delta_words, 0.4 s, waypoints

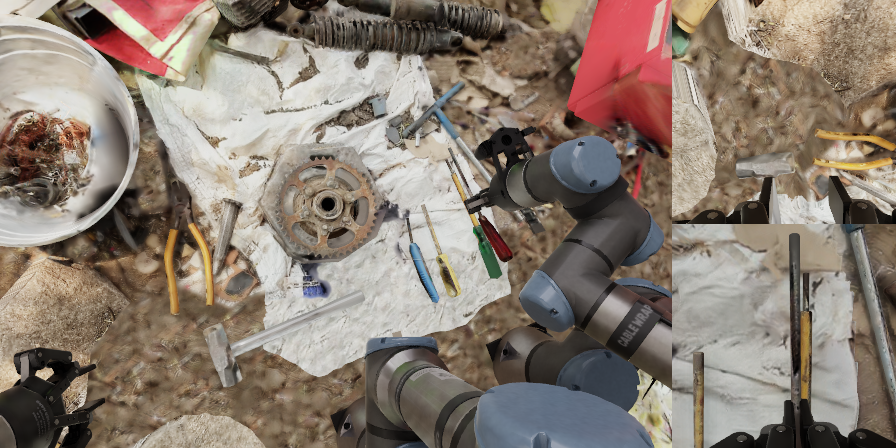R 439 830 152, 0 100 0, 91 0 41, 7. L -194 651 -136, 25 96 9, -27 -2 96, 42. Camera 899, 19 98 12, 98 -19 0

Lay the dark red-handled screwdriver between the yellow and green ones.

R left 22 down 14 near 42 cw 9 close 7 L left 1 tipaway 0 open 1
